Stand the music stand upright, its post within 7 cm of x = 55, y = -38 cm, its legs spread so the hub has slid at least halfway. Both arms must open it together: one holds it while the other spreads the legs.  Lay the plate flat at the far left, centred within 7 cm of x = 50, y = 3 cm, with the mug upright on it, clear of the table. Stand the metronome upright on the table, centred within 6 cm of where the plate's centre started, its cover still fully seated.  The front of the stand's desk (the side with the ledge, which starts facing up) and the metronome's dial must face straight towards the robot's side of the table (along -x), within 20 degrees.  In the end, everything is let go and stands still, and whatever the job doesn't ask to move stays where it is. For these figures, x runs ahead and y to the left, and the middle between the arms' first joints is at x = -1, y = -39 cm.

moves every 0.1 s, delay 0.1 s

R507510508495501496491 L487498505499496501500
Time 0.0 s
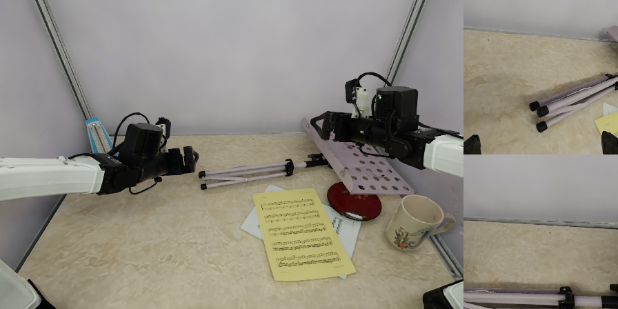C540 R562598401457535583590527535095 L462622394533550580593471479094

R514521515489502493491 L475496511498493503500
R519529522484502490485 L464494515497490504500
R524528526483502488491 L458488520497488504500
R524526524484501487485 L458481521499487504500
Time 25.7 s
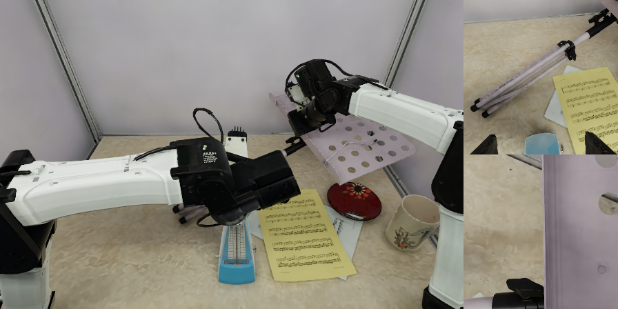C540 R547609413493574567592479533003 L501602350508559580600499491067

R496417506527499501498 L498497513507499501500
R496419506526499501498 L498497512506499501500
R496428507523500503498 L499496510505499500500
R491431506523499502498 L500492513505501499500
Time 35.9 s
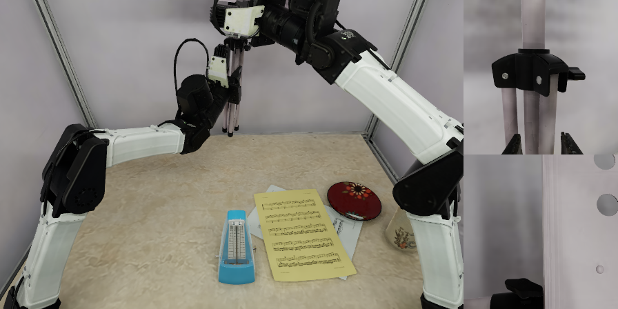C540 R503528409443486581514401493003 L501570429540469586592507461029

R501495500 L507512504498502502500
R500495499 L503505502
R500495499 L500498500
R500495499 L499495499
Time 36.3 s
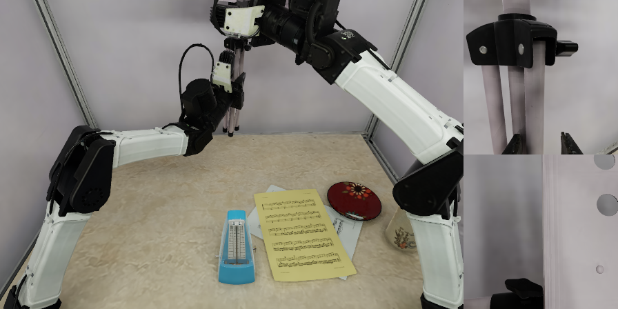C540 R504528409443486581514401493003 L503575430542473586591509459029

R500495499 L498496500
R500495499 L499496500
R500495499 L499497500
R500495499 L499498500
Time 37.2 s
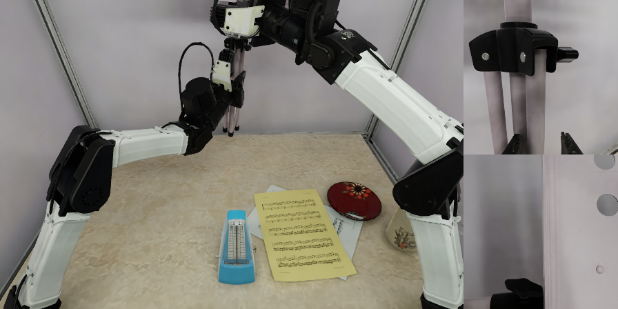C540 R504528409443486581514401492003 L503574431542472586591509459023

R500495499 L500500499500500500484
R500495499 L501499498500500499489
R500495499 L501500498500500499489
R500495499 L501500498500500499489
R500495499 L500507495495500499490
R500495499 L500513492492499498490
R501495499 L499517490489499497490
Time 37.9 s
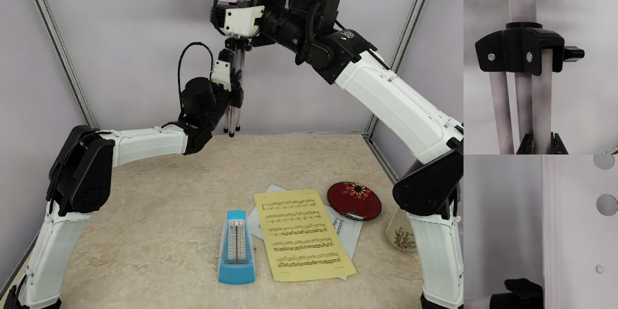C540 R504528409444486581514401493003 L503574431542472586591510459012

R501494499502500502498 L500519488487499497490
R501490498504500503498 L499517489486499498490
R502486497505500504498 L499515490486499498490
R503484497505500504498 L498515491486499498490
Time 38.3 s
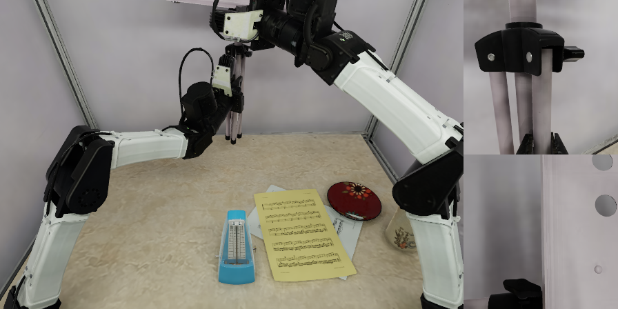C540 R503531410443489582512401496003 L503578429541476588591506459012

R503483497506500504498 L498515492486499498490
R503482496506500505497 L496516493486498498490
R503481496506500505497 L496516494486498498490
R503481495506500505497 L495515495487498498490
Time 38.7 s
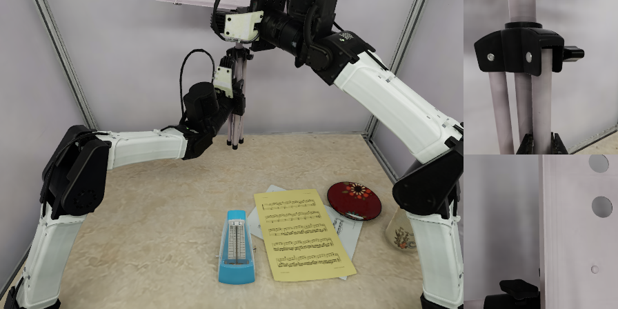C540 R504532411444490582512401496003 L504580427542481589591503458012

R503480495506500505497 L494513496489498498490
R502480495506500505497 L493513497490497498490
R502480494506500505497 L493512498490497498490
R502480495506500505497 L493512498491497498490
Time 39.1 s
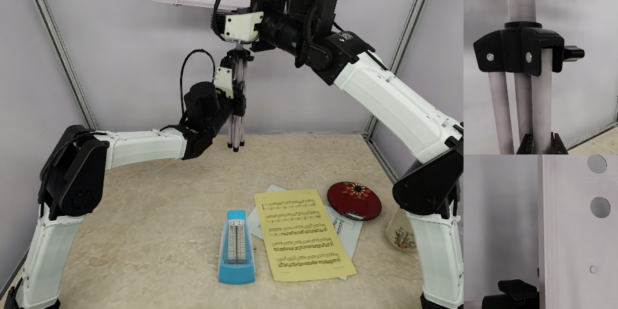C540 R504532411444491582511401496003 L505581426542483589590502457012

R502479495506500505497 L493511500491497498490
R502479495507500506497 L493509502493497498490
R503478495507500506497 L495507503495498498490
R503478495507500506497 L494506505497498499490
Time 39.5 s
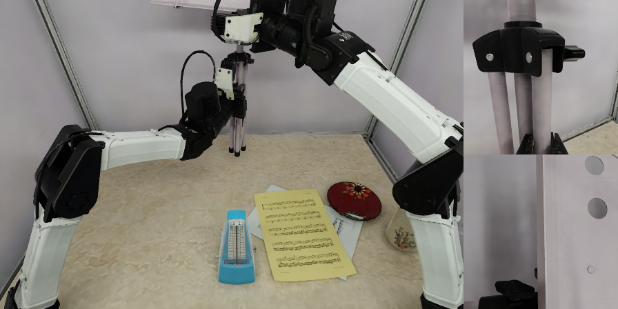C540 R504533411444492582510401497004 L505582424543488590590499457012

R503478495507500506497 L494506505498497499490
R503478495507500507497 L494505505499497499490
R503478495507500507497 L494506506499497499490
R503478495506500507497 L494505505
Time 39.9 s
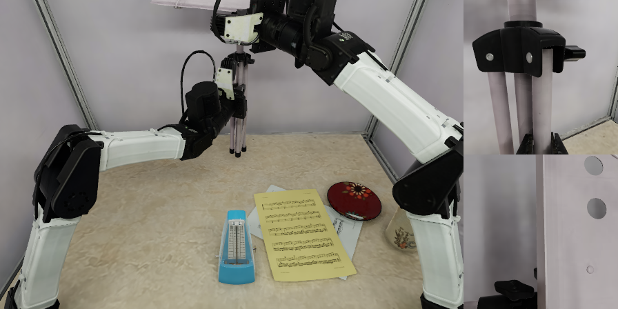C540 R504533411444492582510401497004 L505582424543489590590498457012

R503478495506500507497 L494505505
R503478495506500507497 L494505505
R503477495507500507497 L494504505
R503477496507500507497 L494504505
R504477496507500507497 L495504505
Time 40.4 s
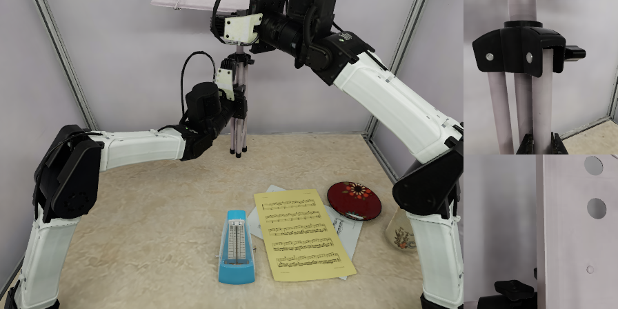C540 R504533411444492582509400497004 L505582424543489590590497457012

R504477496507500507497 L495504505
R504477496507500507497 L495510503495498500490
R504477496507500507497 L495516501490498499490
R504477496507500507497 L495522499486497498490
R504477496507500508497 L495527498482497498490
R504476496507500508497 L495530497480497498490
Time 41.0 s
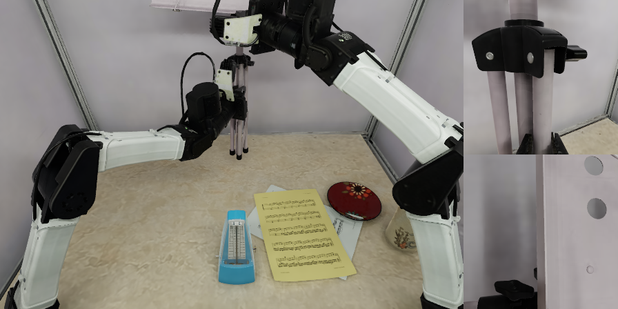C540 R503534411443493582509400497004 L505584423543492590590494457012

R504475497507500508497 L495531497479496498490
R504475496507500508497 L495532497478496498490
R504475496507500508497 L494533497478496499490
R504475496507500508497 L494532497478496499490
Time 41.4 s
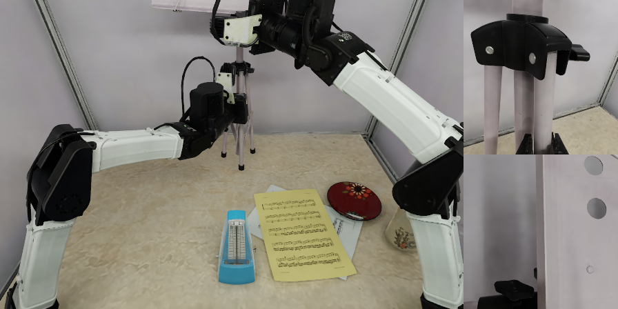C540 R503534411443493582508400497004 L506589420543505590590485458013

R504475496507500508497 L493531499479496499490
R504475496507499508497 L492530500479496499490
R504475496507499508497 L492529500479496499490
R504475496507500508497 L492528499479496499490
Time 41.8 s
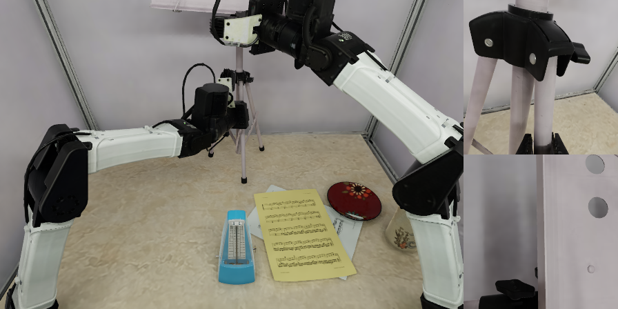C540 R503534411443493582508400497004 L506595418542519589590477462013

R505475497508500508497 L493526499480496499490
R505475497508500508497 L494521500484497500490
R506475497508501507497 L496519500485498499490
R506477498507501507497 L497519501487499499490
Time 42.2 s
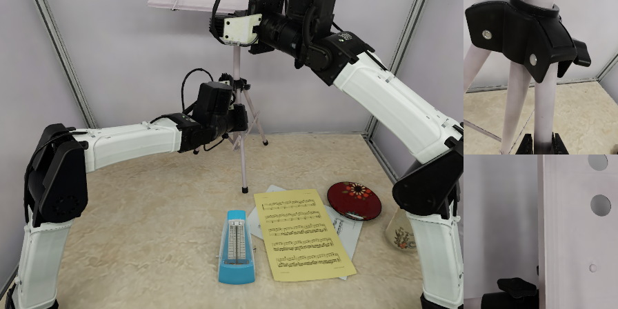C540 R503533410442492581510401497003 L505600417540532586590471469013

R506478498507502506497 L499519501487499499490
R506478498507502506497 L500519501489500499490
R506478498507502506497 L501519502491501499490
R507479499507502505497 L502520502493501498490
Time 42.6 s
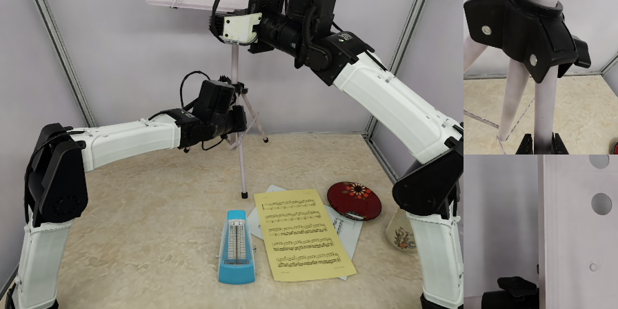C540 R502533410442491581511401497003 L503602415538539584591468474013

R507479499507502505497 L503519503495502499490
R508479500507502505497 L503518503495502499490
R507479500507502505497 L503518503495502499490
R507479500507502505497 L503518503495502499490
R507479500507502505497 L503518503495502499490
R507480500507502505497 L503518503495502499490
R507479499507502506497 L503517503495502499490
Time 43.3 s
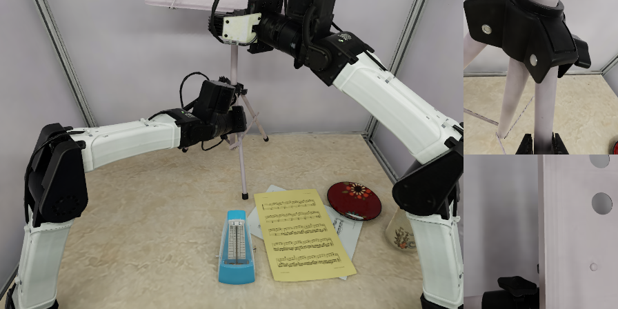C540 R502533409441491581511401497003 L503602415538539584591467475013

R507479499507502506497 L503516503496502500490
R506479498506501506497 L503516503496502500490
R506480498506501506497 L503515503496502500490
R506479498506501506497 L503515503496502500490
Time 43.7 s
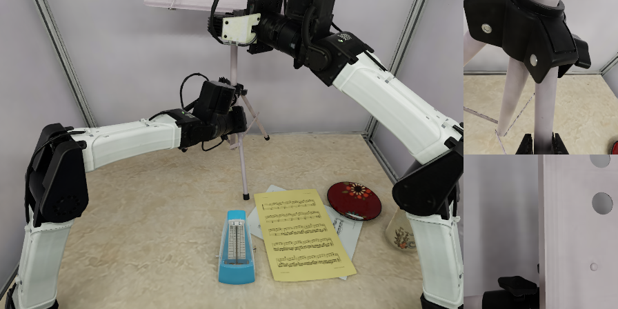C540 R502533409441492580510401497003 L503603415538540584591466475013

R506479498506501506497 L503515503496503501490
R506479498506501507497 L502514503497503501490
R506479498507501507497 L502513502497503501490
R505479498507501507497 L502514502497503501490
R505479498507501507497 L502514502497503501490
R505479498507501507497 L502513502497503501490
R505479498507501507497 L502513502497502501490
R505479498507501507497 L502513503497502501490
R505479498507501507497 L502513503497502501490
R505478498507501507497 L502513503497502501490
R505478498507501507497 L501512503497502501490
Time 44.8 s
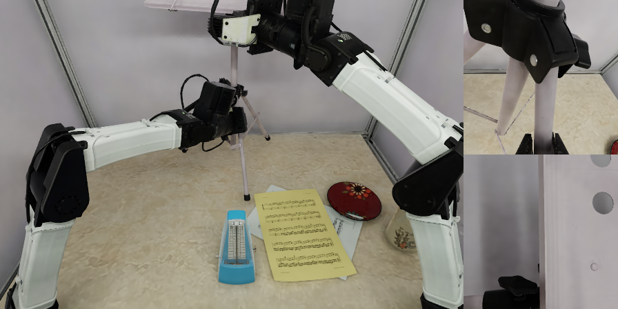C540 R502534409441492581510400498003 L504604415538540583590465475013

R504477497507501507497 L501511503497502501490
R504477497507500507497 L500511503498502501490
R504477497507500507497 L500511503498502502490
R504476497508500507497 L500510503498502502490
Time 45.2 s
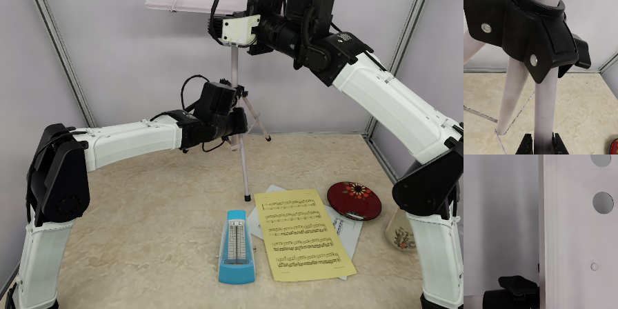C540 R502534410442493581509400498003 L504604415539540583590465475013

R504476497508500507497 L500510503498502502490
R504476497508500507497 L500510503498502502490
R504476497508500507497 L500510503498502502490
R504476497508500507497 L500510503498502502490
R504476497508500507497 L500510503498502502490
R504476497507500507497 L500510503498502502490
R504476497508500507497 L500501506503502502490
R504476497508500507497 L500492509508502503490
R504476497508500507497 L500493509508502503526
R504477497507500507497 L500493508507502503526
R503477497507500507497 L500493506507502504523
R498482496507498505497 L508493499507506507500
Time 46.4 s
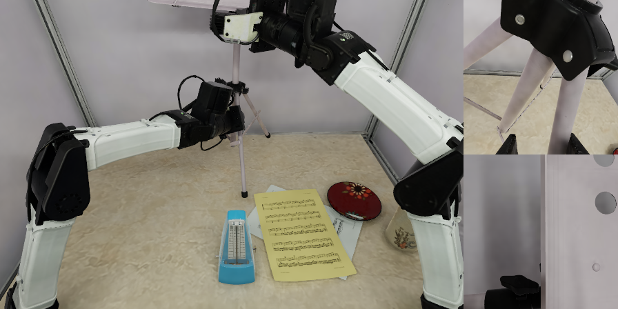C540 R504532410444491583512401497003 L501603419537538585590461479037

R493487496507497503497 L512497494506507510500
R492490497506496502497 L512499493506508511500
R492490497506497502497 L512499493506508511500
R492490497506497502497 L507491482505508511500
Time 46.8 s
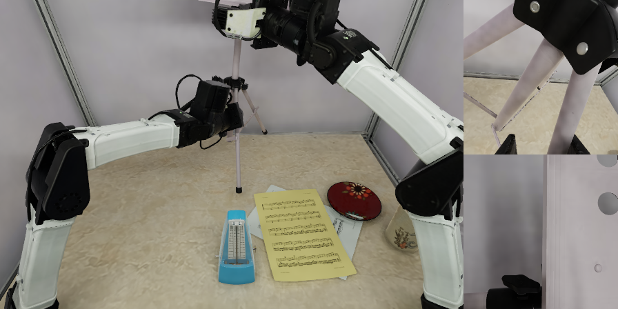C540 R505530410445489583514401496003 L501603420536537586589460479038

R493490497506497502497 L501484470505507509500
R493491498506497502497 L495477460503507507500
R494492499505498503497 L489460454504506504500
R496493501505499503497 L488446452502506496500
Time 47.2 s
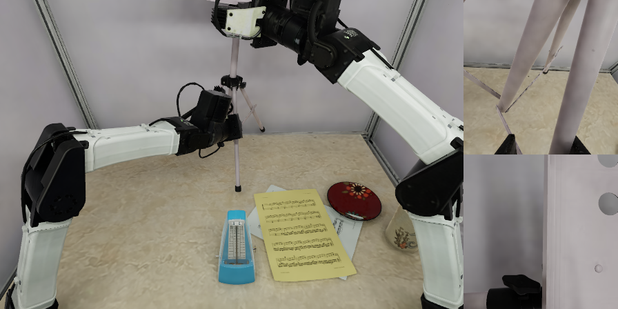C540 R504529409443488581514401495003 L500609416534542584592466479038

R498494503504500503497 L489442450498506489500
R493509508499501500497 L493447448494507482500
R488523513494501499497 L499454446490508478500
R483535518490501498497 L504462444488510476500
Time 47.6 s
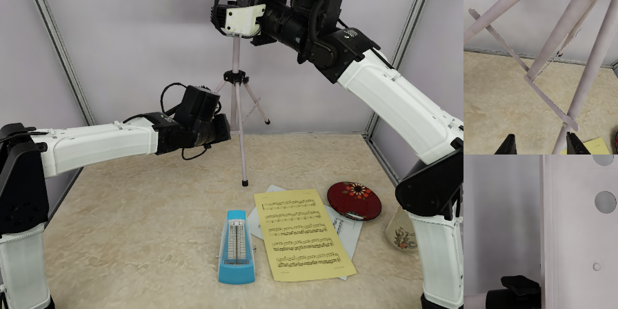C540 R504526408443485581512401490003 L490605404532548581591462487038

R476551524487500496497 L508466443486511475500
R470566528485500494497 L508468442485512474500
R469571528484499493497 L513466454491512479500
R471568525485499493498 L516464465497513484500
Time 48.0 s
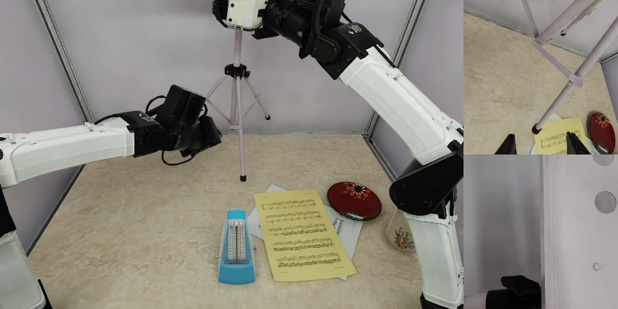C540 R505524408444484581513401489003 L486605393538556573584445498038

R473567524485499494497 L516464464496513483500
R475565521487499496498 L512468456493513480500
R477565519488499497497 L507467447489513476500
R479559517489499498498 L505461443488512473500
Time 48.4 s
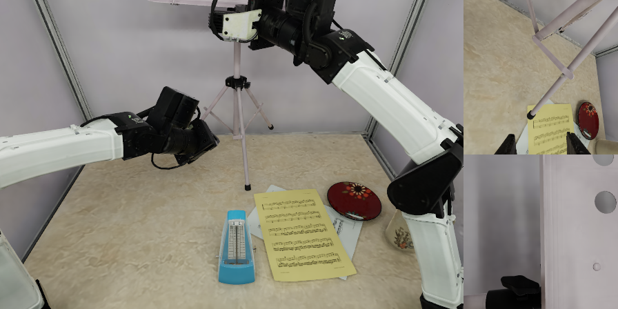C540 R502533411444491582508400495003 L484606386544561566578437506038

R486539510492499500497 L505458444488512471500
R493512502496499504497 L506462447488512473500
R494512501496499503498 L507467451489512475500
R493512500496499503498 L509469457491512478500
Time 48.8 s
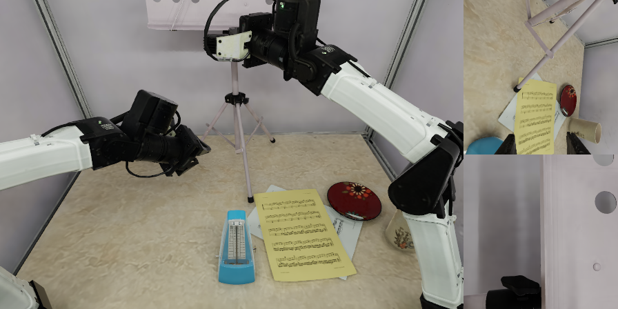C540 R499543414444497583504400499003 L481604373555561557564425518038

R493512500496499503498 L511470467496512482500
R494511501496499503498 L511468471498512484505
R496510502496499502498 L510468473500512485505
R496509502497499502498 L509467474501512485500
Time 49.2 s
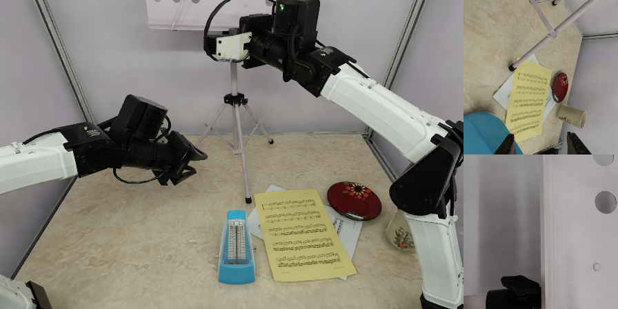C540 R499543414444497583506400500003 L480605367561561550556422528040

R496508501 L508467474502512486500
R497508501 L509465476503511486500
R497507500 L509466476503511486500
R497506501 L509467476503512487500
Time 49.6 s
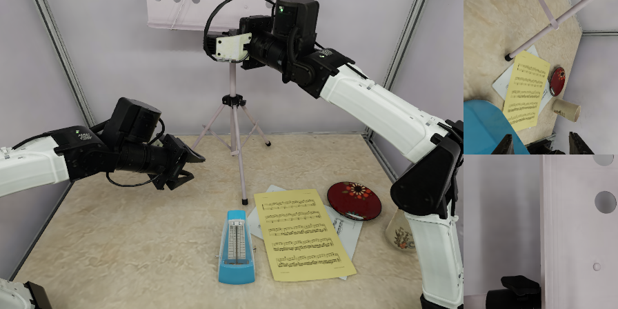C540 R499544414444496583508400501003 L479605363564561547551421533042

R497506501 L510467478504512488500
R497506501 L511466481506512489500
R498506501 L511468484507512490500
R498506502 L511469485507512491500
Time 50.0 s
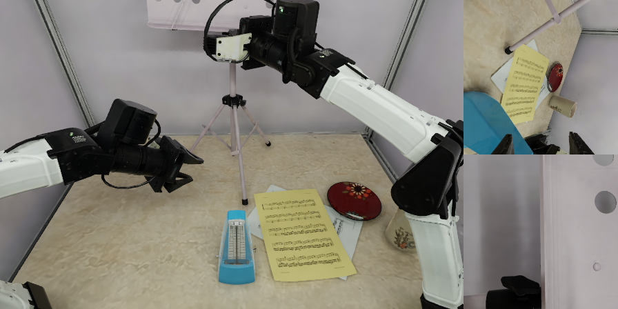C540 R499544414444496583508400501003 L478604361566560545548420536042

R498506501 L511468485508512491500
R498506501 L511467486508512491500
R498506502 L511469487508511491500
R498505501 L510475491507509493500
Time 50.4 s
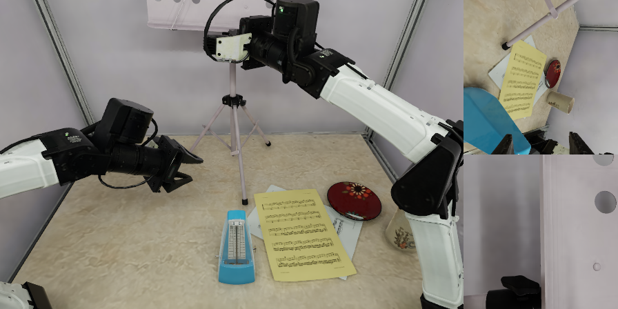C540 R499544414444496583508400501003 L479602359569558543546418534042

R498505501 L509484495505507495500
R498505501 L507493499503504498500
R498505501 L505497500
R498505501 L503498501
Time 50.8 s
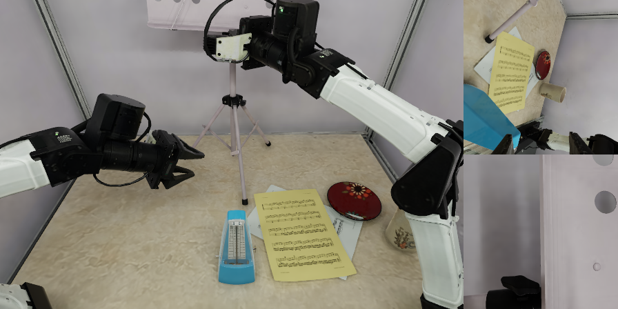C540 R499544414444496583508400501003 L480597358575552541544414527042

R499505501 L502499501
R499505501
R499505501
R498505501
R499505501
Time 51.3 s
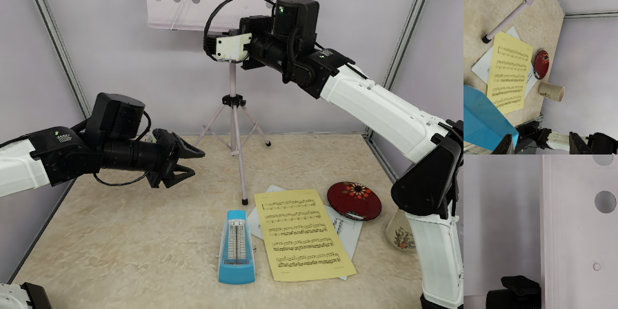C540 R499544414444496583508400501003 L481596358575551541544414526042

R499505501 L500502501
R499504501 L499502501
R499504501 L499502501
R499505501
R499504501
R499500501499500499514
R499496501499500499512
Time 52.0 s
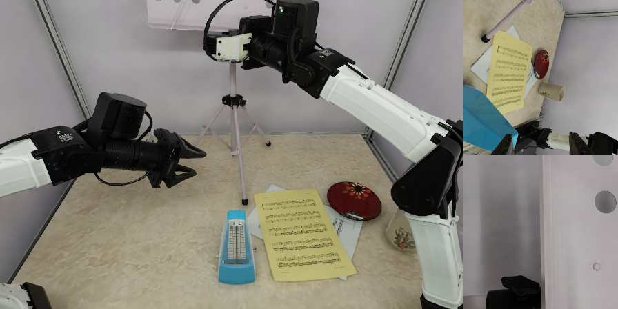C540 R499544414444496583508400501003 L481596358575551541544414526042

R499496501499500499540
R498500503499501497540
R498504504499501497540
R496514506498501495528
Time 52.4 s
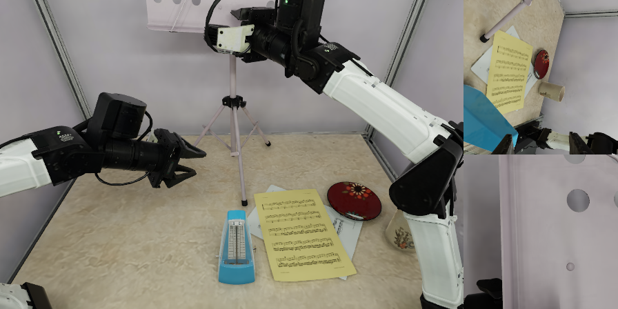C540 R500539413444493582512401500052 L481596358575551541544414526042

R495519507497501494517
R494524508496501493507
R494525508496501492500
R494525508496500492500
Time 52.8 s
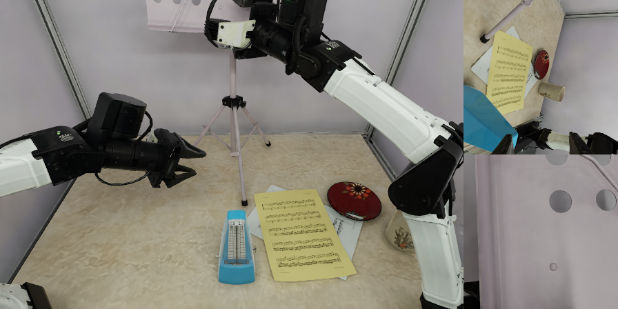C540 R500536413444491582514401498074 L481596358575551541544414526042

R494523507496500493500
R500517497497500494500
R507506486498500496500
R514497473
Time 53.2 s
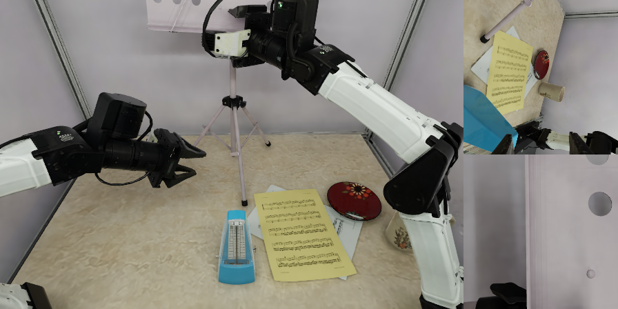C540 R498544415444498583507400503074 L481596358575551541544414526042

R521481461
R530466451505502505500
R536458448507503508500
R539473458506507508500
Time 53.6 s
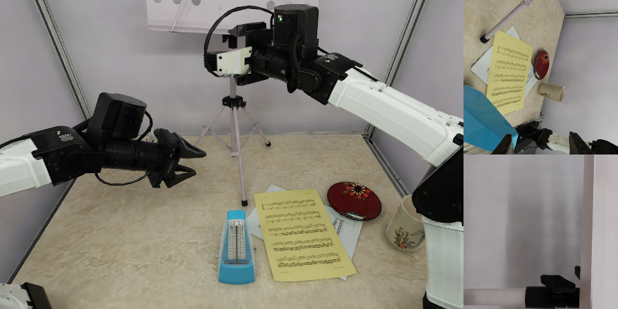C540 R500550405442507581500400509074 L481596358575551541544414526042

R540492471503510506500
R538511483500513505495
R537522490498514504495
R536525490497514504493
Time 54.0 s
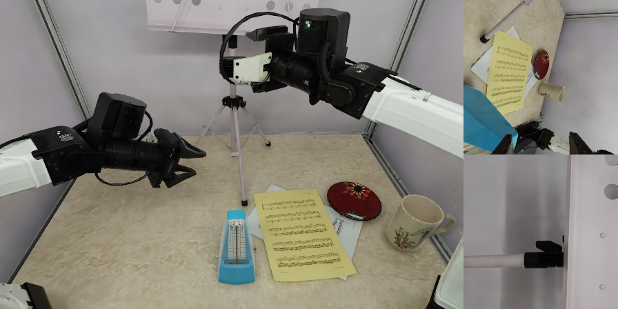C540 R509552396446507584501400509072 L481596358575551541544414526042

R538521488497514505500
R539515486498515507495
R540512485499515508500
R539515485499515507495
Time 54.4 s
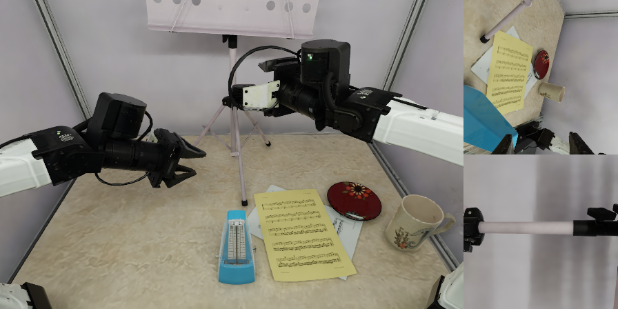C540 R517565393456515589497401515065 L481596358575551541544414526042

R539519487498515507500
R539522488497515506495
R538523488497515506500
R538524487497515506495
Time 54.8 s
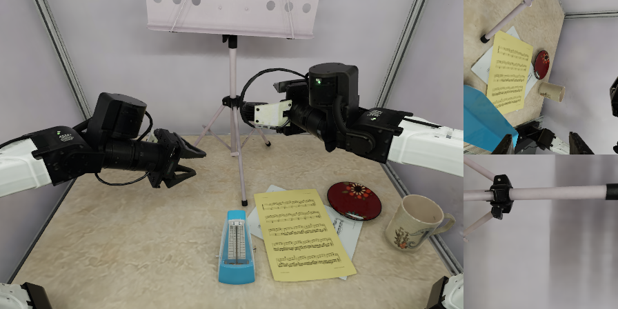C540 R526575389466520592498402521060 L481596358575551541544414526042

R537525487497515506500
R537526487497516506495
R537526487498516505500
R538528487497516505495
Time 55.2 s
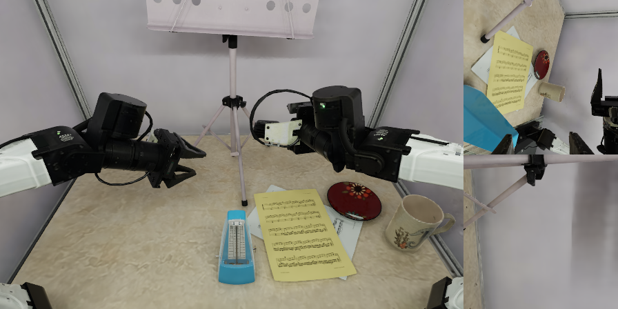C540 R534585385477526594499404527054 L481596358575551541544414526042

R538529487497516505500
R538529487497516505495
R538532487497516504500
R538535486496515503495
